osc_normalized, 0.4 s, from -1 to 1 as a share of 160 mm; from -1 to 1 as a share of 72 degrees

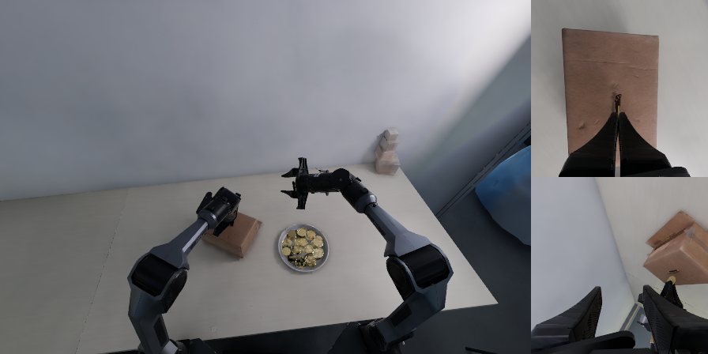R 430 -78 281, 51 63 -59, -82 13 -56, 45. L 386 141 154, 28 14 -95, 85 -50 18, 1. Camera -64 16 915, 64 -3 -77, -8 -100 -3

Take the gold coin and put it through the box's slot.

[0.000, 0.000, 0.000, 0.000, 0.000, 0.000, 0.09, 0.021, -0.007, -0.120, 0.000, 0.000, 0.000, 1.00]
